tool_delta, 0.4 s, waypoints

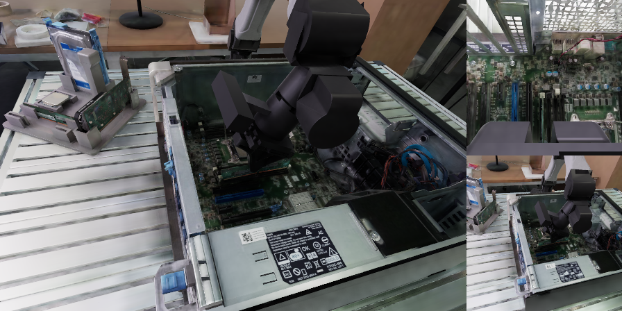R 81 340 309, -44 89 -6, -27 -7 96, 0. Camera 398, 8 71 70, 99 -11 0

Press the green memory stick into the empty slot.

R499499502500503500499
